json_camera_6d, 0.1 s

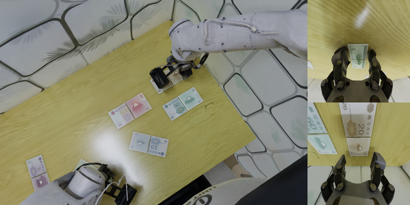R 97 -125 931, 0 23 97, -53 -83 19, 77. L -179 276 860, 0 24 97, -49 85 -21, 58. Camera 912, 0 -23 -97
{"right": {"position": [0.097, -0.125, 0.931], "rotation": [-0.847, 0.518, -0.120, -0.531, -0.825, 0.192], "gripper": 0.077}, "left": {"position": [-0.179, 0.276, 0.860], "rotation": [0.871, 0.478, -0.114, -0.491, 0.846, -0.206], "gripper": 0.058}}

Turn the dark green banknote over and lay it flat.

{"right": {"position": [0.098, -0.127, 0.926], "rotation": [-0.848, 0.516, -0.120, -0.530, -0.826, 0.193], "gripper": 0.077}, "left": {"position": [-0.179, 0.276, 0.860], "rotation": [0.871, 0.478, -0.114, -0.491, 0.846, -0.206], "gripper": 0.056}}
